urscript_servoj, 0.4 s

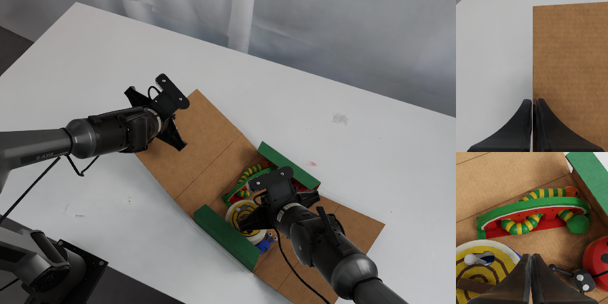R joints 27 96 -48 8 9 -10, 287 -19 88, 42 44 -79, 72 -70 0, 0. L joints -11 90 -45 62 26 -45, 375 261 120, 66 20 -73, -26 -85 -46, 3. Camera 26 -50 732, 45 20 -87, 41 -91 0
servoj([0.4654, 1.6743, -0.8341, 0.1381, 0.1648, -0.1822]) # right
rq_move(255) # right
servoj([-0.1999, 1.5715, -0.7806, 1.0890, 0.4593, -0.7861]) # left
rq_move(248) # left

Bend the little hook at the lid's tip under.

servoj([0.4665, 1.6852, -0.8235, 0.1350, 0.1352, -0.1837]) # right
servoj([-0.2022, 1.5744, -0.7912, 1.0820, 0.4645, -0.7600]) # left
rq_move(216) # left
